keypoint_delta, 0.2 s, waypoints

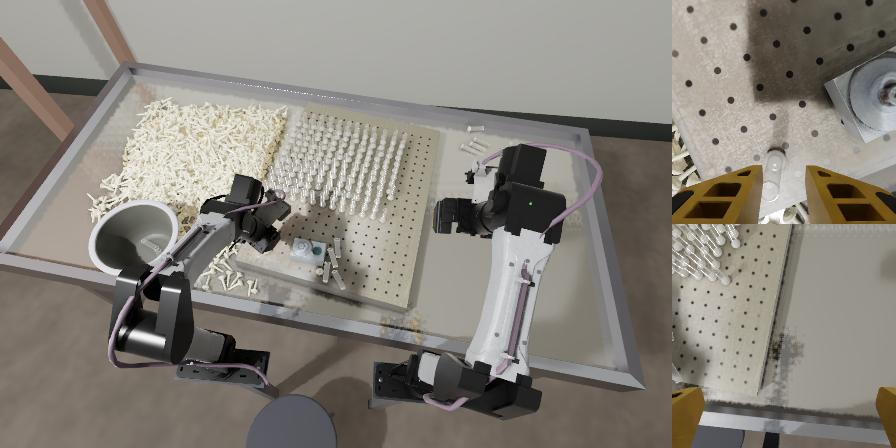R 278 607 353, 4 89 44, 100 -1 -8, 94. L -156 821 426, 22 93 30, 77 2 -63, 21. Camera 958, 2 87 49, 100 -2 0

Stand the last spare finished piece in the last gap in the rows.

R500500500500499500500499500 L491496493505497507499495513
